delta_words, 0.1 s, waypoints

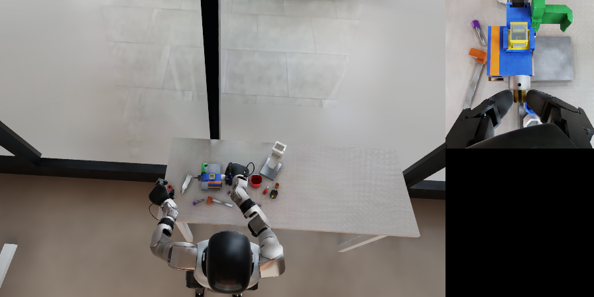R 30 1153 481, -48 88 2, 0 -2 100, 15, tips -11 72 126, -11 95 124, -47 42 59. L -250 1213 456, 23 77 59, -63 -35 70, 33, tips 7 63 125, 8 104 132, 45 42 56. Camera 1254, 1 88 48, 100 -1 0

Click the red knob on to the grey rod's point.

R right 0 tipnear 1 close 13t500500500i500500500 L left 5 down 2 near 3 tipnear 1 tipleft 1 open 6t500501500i500499500
